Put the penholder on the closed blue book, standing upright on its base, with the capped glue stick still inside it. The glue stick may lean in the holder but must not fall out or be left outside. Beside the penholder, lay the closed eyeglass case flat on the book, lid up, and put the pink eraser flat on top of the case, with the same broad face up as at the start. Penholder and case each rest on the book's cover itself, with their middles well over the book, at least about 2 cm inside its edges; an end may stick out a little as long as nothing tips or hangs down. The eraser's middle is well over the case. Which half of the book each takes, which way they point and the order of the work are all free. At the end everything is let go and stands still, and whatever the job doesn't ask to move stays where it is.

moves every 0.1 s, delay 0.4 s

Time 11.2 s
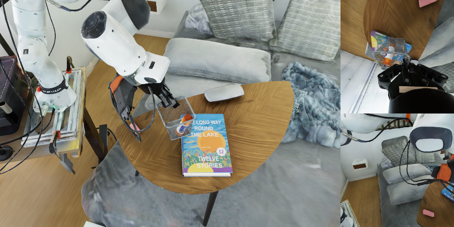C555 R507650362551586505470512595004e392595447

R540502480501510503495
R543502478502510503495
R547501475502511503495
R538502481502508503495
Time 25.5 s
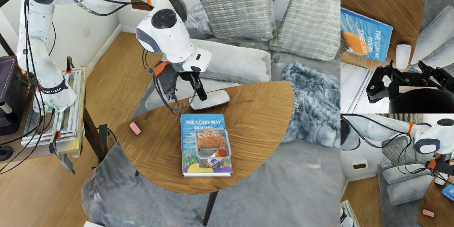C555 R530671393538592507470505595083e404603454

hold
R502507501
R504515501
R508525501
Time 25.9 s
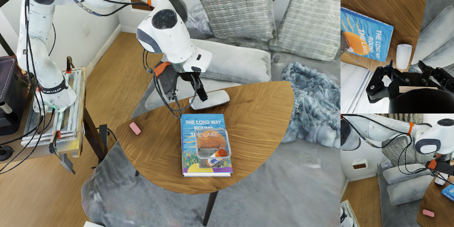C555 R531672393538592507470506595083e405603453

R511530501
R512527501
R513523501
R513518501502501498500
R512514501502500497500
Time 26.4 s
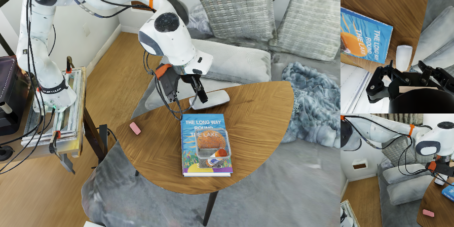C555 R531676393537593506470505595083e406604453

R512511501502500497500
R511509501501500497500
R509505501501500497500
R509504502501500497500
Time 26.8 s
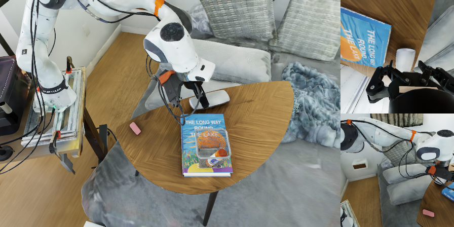C555 R533684393536593506470505595083e409608453

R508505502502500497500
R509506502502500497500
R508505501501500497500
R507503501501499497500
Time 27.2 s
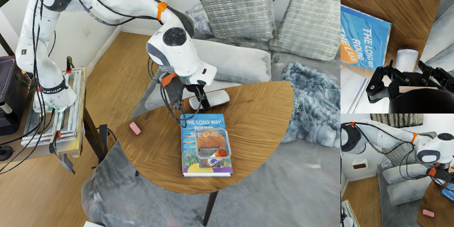C555 R535687393536593506471505596083e411609453

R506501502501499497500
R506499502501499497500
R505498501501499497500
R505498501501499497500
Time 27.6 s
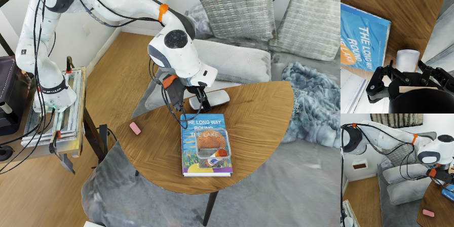C555 R536689393536593506471505596083e412610453

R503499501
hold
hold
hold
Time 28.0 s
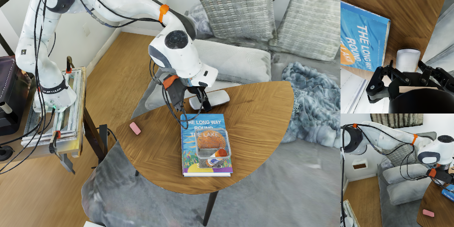C555 R537689394536593506471505596083e412611453

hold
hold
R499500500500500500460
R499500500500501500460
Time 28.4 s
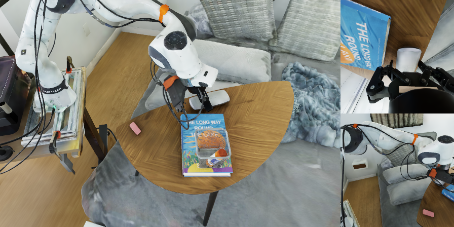C555 R538689394538592507471505595083e413611453

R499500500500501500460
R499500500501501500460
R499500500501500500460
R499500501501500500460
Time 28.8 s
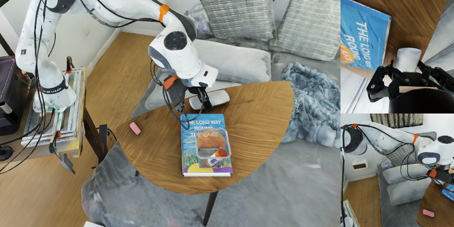C555 R538689394538592507470505595075e413611453

R499500501500500500460
R499501501
hold
hold
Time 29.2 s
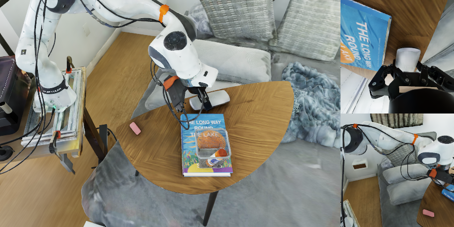C555 R538689394538592507470505595067e413611453

hold
hold
hold
hold
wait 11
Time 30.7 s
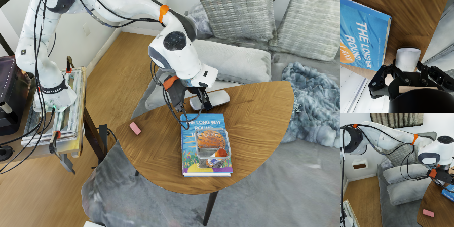C555 R538689394539592507471505595067e412611453

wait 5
R498491501
R499481501
R497463496500503501490
R497444492500507501490
R493441478501513500490
R490444466501517500490
R488456461501519500490
R487470456501520501490
R487479453500521501490
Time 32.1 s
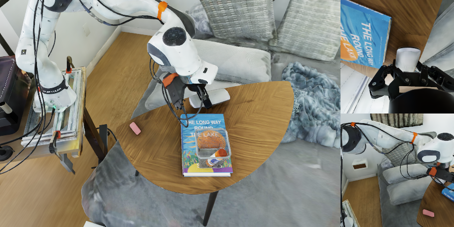C555 R537684393539592506472506596067e411609452

R488484454500520502490
R488489452500520501490
R490493454499518501490
R492495457499517501490
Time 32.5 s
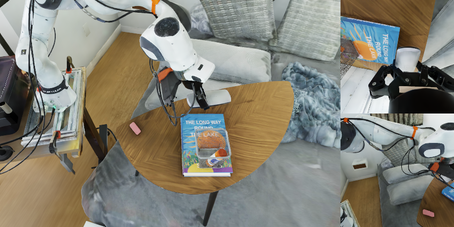C555 R533674383540591500488505599067e408606451

R497494465498514501490
R501498474497511500490
R505501482497508500490
R507503486497506500490
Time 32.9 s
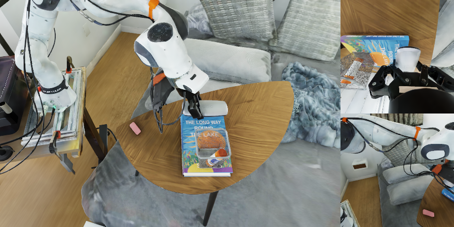C555 R528674372539592496503503600067e408606448

R507501488497506499490
R508499489497505499490
R508498490498505498490
R509497492498504498490
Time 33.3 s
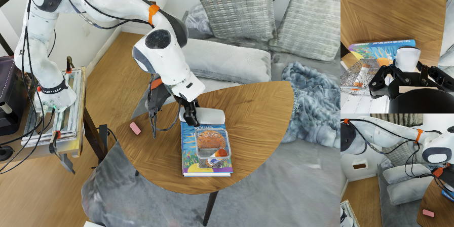C555 R526677367538592494510503599067e409607447

R508499492498504498490
R508501493498504498490
R508503493499504499490
R507503493499504499490
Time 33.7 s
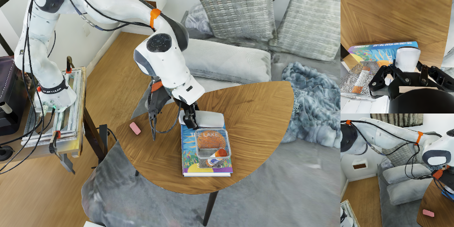C555 R526680366537593492511504599067e410608447

R507503493499504499490
R507503493499504499490
R507503493499504499490
R507503493499504499490
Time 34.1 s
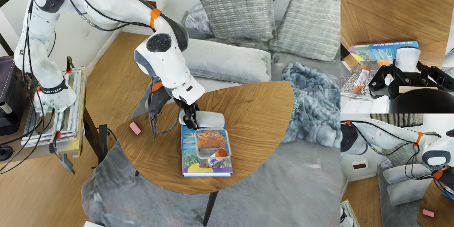C555 R526680365537592492512504599067e410608448

R507503493499504499490
R507503493499504499490
R507503493499504499490
R503502497500502499516
R500500500500500500516
R500500500500500500516
R501497499500500500511
R501483497
R501473497
R491459497499504499500
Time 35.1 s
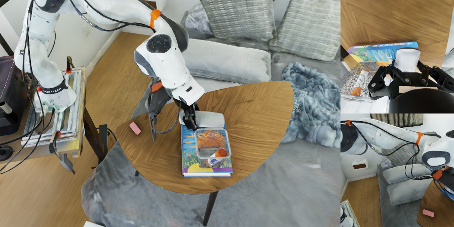C555 R526681366537593492511504599076e410608448

R481449498499508501500
R466452499501514502500
R455462502503518503500
R455473503503518503500
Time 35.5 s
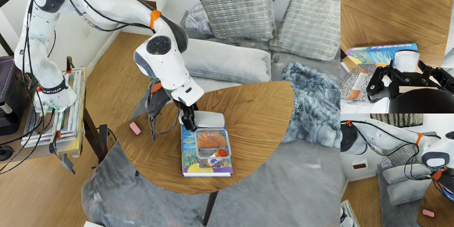C555 R525681366537593493511504599082e409608448

R451483503504519504500
R450487502504521504500
R459488501503519503500
R458488500503520503500
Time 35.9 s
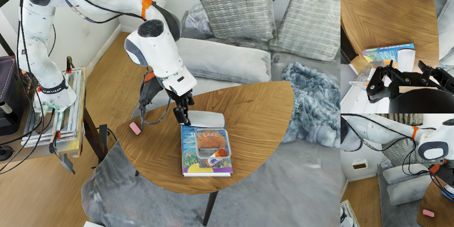C555 R518671365535593488521505598082e403602450

R456487500503522502500
R464486498502519501500
R462487499503520501500
R460488498503522500500
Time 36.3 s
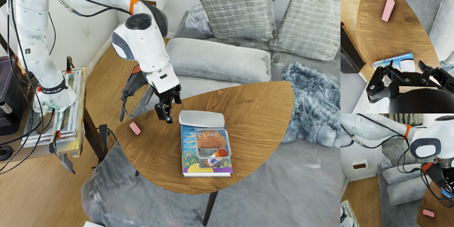C555 R505670366527595486536504593082e395596453

R466487496502519500500
R464489497503520499500
R464490496503520499500
R466490496503520499500
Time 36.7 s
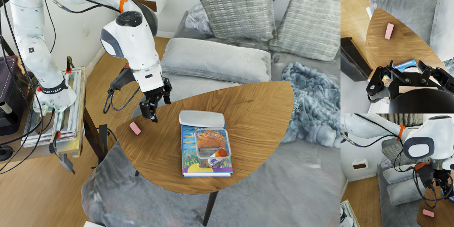C555 R493671367521597484551503586082e388592454

R470491496503518498500
R476492495502515497500
R481491493502513497500
R486489491500512497500
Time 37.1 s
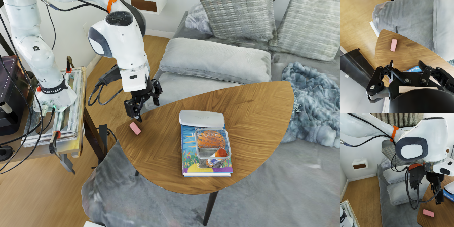C555 R481673367515598483564504577082e380589454

R491485490499512497500
R496482489498511497500
R497479488497510497500
R497479488496510497500
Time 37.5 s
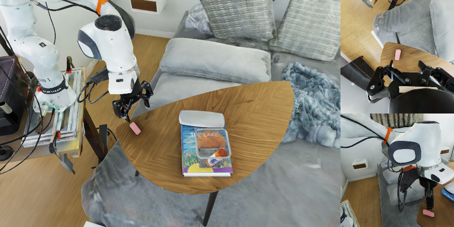C555 R472676369512598487571501570082e373587452

R497478488496510497500
R496478488496510497500
R499477488496508497500
R502476488496507497500
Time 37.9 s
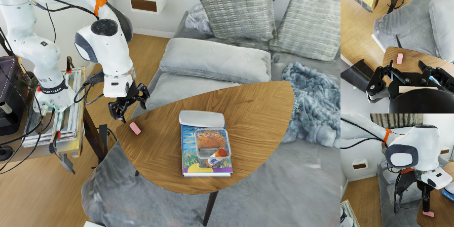C555 R468678369511599488574500567082e372587453

R504475488496506497500
R505474488496506497500
R506474488496506496500
R506474488496506496500
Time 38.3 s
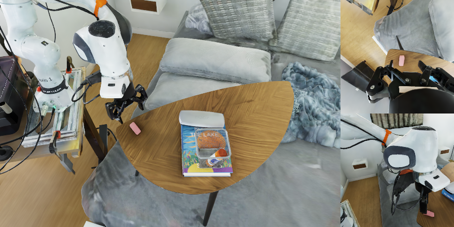C555 R466679369510599488576500564082e373587456

R506476490497505497500
R505482494498504498500
R503490498
R500497501
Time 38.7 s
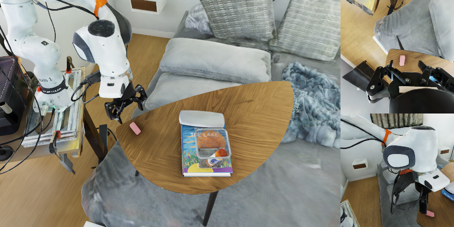C555 R466678368510599487577500563082e373587457

R498501502
R498502502
R498502502
R499502501
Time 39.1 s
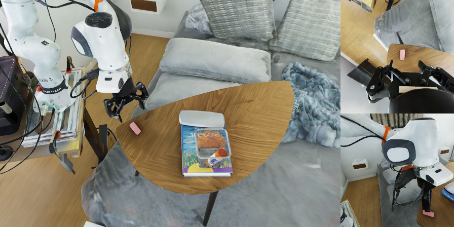C555 R467673365513598483580500560082e374587459

hold
hold
hold
hold
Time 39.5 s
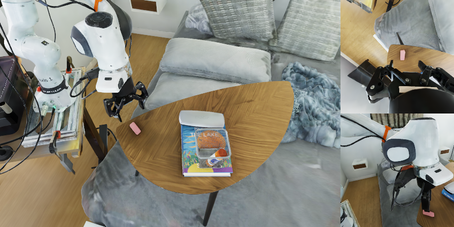C555 R467673366512598484580500560082e374587459

R499507499500498500460
R498513498500497500460
R499523496500496500460
R500530494499496500468
R501529492498495500477
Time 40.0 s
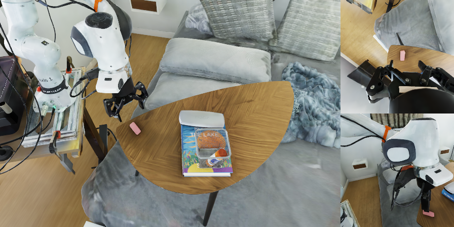C555 R467673366512598485580500560081e374587458

R503527491497496499486
R504523492497497499495
R505521493497498499500
R505519494497498499500
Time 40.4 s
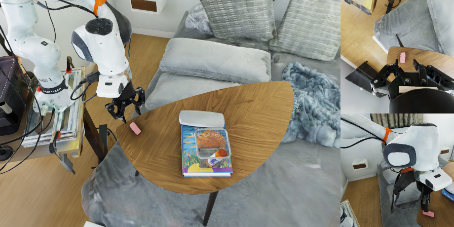C555 R466678366511598487580499560047e373587456

R505517495497499499500
R505516495497499499500
R504515495497499499500
R503516495497499499500
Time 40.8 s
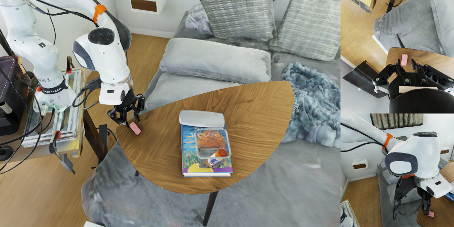C555 R466683365511599487578499562037e373587451

R502514496497499499500
R501512497
R500511497
R500510498
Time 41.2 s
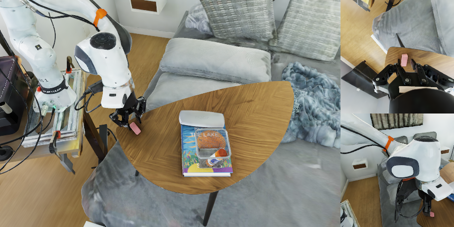C555 R468686364512598487578499563037e373587448

R500510498
R500510498
R499509498
R499506498
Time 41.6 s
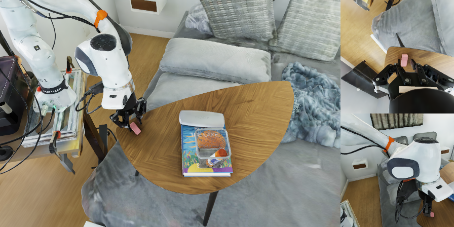C555 R468687364512598487578498562037e373587447

R499503498
R500501498
hold
hold
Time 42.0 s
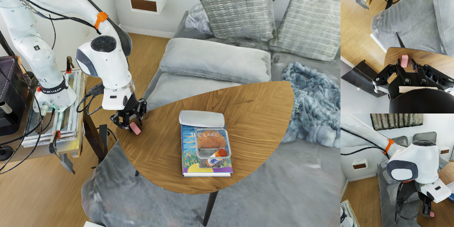C555 R468689364513598486578499563037e374587448

hold
R501498500
R501498500
R501498500
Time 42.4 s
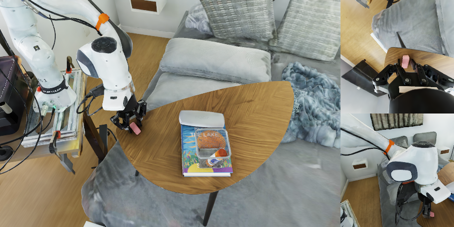C555 R468689363513598485578500563037e374587448

R501498500
R501498500
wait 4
R499500501501500501462
R499500501501500501462
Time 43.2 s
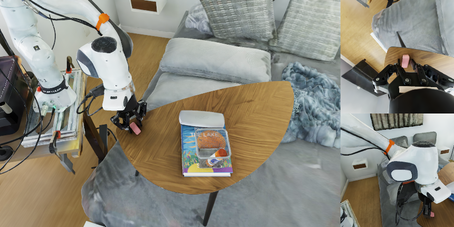C555 R468689363513598484577500563037e375587449

R499500501500500501466
R498500501500500501475
R498500501500500501479
R498500501500500501479
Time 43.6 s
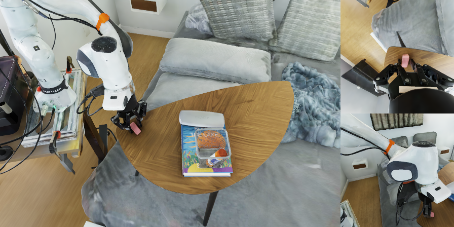C555 R468689363513598484577499563029e375587449

R498500501500500501479
hold
hold
hold
hold
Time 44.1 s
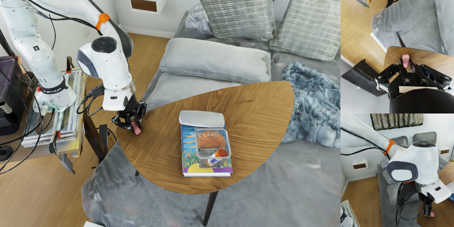C555 R468689363513598485577499563020e375587449

hold
hold
hold
hold
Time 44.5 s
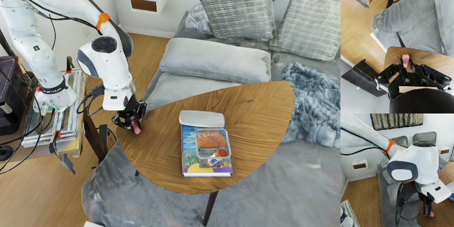C555 R468689363513598485577499563020e375587449

R500492500
R501483500
R506465502501496499490
R512450504502492498490
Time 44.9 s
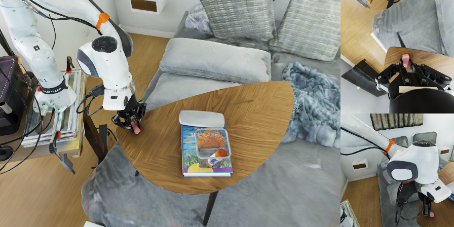C555 R468689363513598485577500564020e375587449

R526443505504486498490
R537442505504481498490
R547454505505480497490
R554466505508481495490
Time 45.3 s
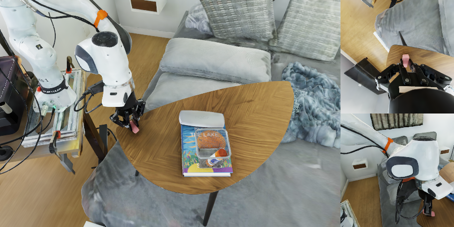C555 R467684362511598482576503565020e372587448

R554480505510483495490
R556491505510484496490
R559495506508484497490
R560496506507484497490
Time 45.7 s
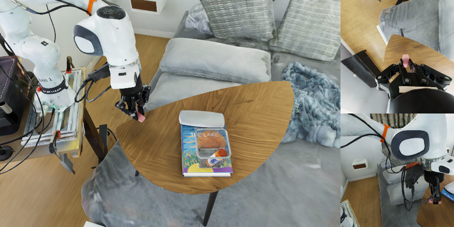C555 R475666363511597480564509577020e366586438

R561496506506483498490
R562497504506483498490
R561497502505482498490
R562497501505482497490
